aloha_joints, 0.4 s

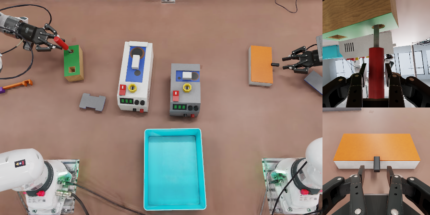R joints -33 34 7 -117 54 112 -148, 517 -565 64, 10 83 -54, 99 -12 0, 42. L joints 15 51 9 -82 -58 77 -29, 595 507 142, -20 -92 -32, 96 -25 12, 34. Camera -38 27 1054, 32 1 -95, -1 -100 -1
[0.267, 0.885, 0.159, -1.426, -1.021, 1.339, -0.511, 0.39, -0.580, 0.586, 0.126, -2.047, 0.947, 1.957, -2.581, 0.48]

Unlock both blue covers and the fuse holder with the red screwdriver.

[0.271, 0.902, 0.160, -1.404, -1.033, 1.320, -0.515, 0.60, -0.580, 0.586, 0.126, -2.047, 0.947, 1.957, -2.581, 0.48]
